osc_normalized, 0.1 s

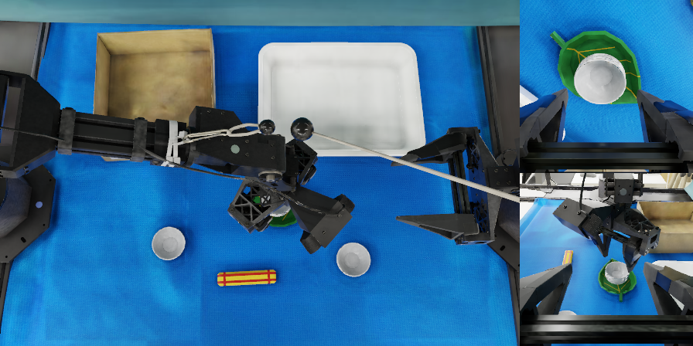R -11 -190 197, -3 98 -18, 100 3 1, 70. L 10 -18 65, 0 -6 -100, -74 67 -4, 67. Camera -167 5 798, 28 0 -96, 2 -100 0

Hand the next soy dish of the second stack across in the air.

[-0.031, 0.015, -0.028, -0.100, -0.022, 0.032, -1.00, -0.003, 0.045, 0.037, -0.099, 0.007, 0.041, -0.94]
